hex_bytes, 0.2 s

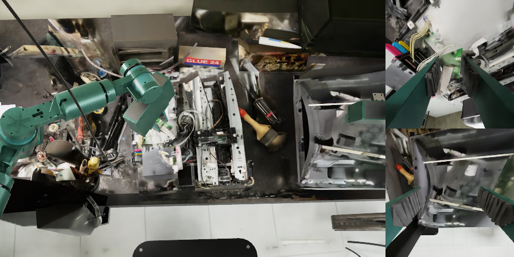R 454 1073 421, -2 97 26, 100 3 -3, 80. L -95 1173 447, 15 99 -6, 54 -2 84, 30. Camera 1331, 0 94 34, 100 0 0

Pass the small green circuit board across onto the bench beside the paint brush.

8008008008008008000006948C472A7767DF65BAC0
